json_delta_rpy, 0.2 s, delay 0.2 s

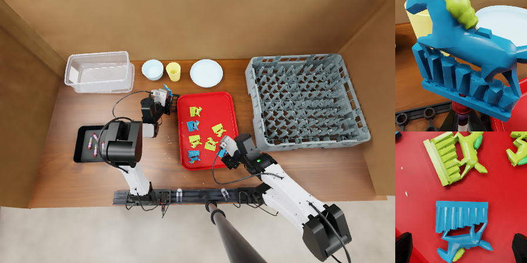R 193 -114 57, 32 36 -87, 75 -66 0, 77. L 486 168 66, 85 -38 -36, -39 -92 5, 10. Camera 29 30 895, 31 -1 -95, -2 -100 0

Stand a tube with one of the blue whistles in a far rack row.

{"right": {"grip": 0.84}, "left": {"position": {"x": 1.1, "y": 0.0, "z": -3.8}, "grip": 0.03}}
